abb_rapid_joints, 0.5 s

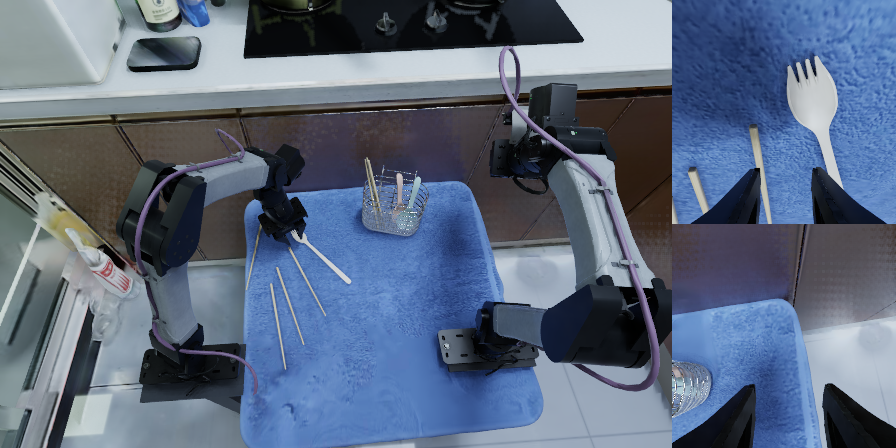R joints -8 68 69 -56 0 0, 301 -352 252, 58 -9 -81, -15 -99 0, 35. L joints -32 111 75 -55 14 -55, 273 95 49, -14 -19 -97, 41 -91 12, 26. Camera -186 10 840, 53 -2 -85, -6 -100 -1
T_ROB_R: MoveAbsJ [-7.9,67.5,69.5,-55.9,0.5,0.3], vmax, fine, tool0;
T_ROB_R: g_MoveTo 34.5;
T_ROB_L: MoveAbsJ [-31.7,111.3,75.2,-54.9,13.6,-54.8], vmax, fine, tool0;
T_ROB_L: g_MoveTo 26.0;

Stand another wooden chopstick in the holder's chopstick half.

T_ROB_R: MoveAbsJ [-7.8,67.4,70.1,-57.3,0.0,-0.1], vmax, fine, tool0;
T_ROB_R: g_MoveTo 35.2;
T_ROB_L: MoveAbsJ [-31.9,112.0,75.5,-56.4,13.6,-55.5], vmax, fine, tool0;
T_ROB_L: g_MoveTo 25.7;
